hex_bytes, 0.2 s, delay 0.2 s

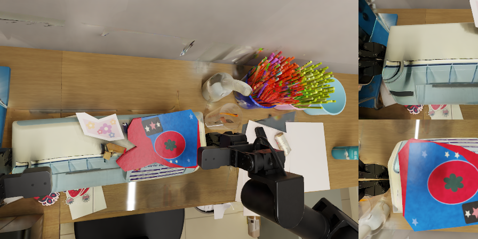R 336 708 42, -10 97 23, -8 -24 97, 0. L -193 715 -6, 3 95 30, 8 30 -95, 0. Camera 842, 32 94 13, 95 -32 0

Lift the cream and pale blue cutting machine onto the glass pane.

7AA7917DF7F27FF7FCFF385D85B7ED7FE80B80BFFF
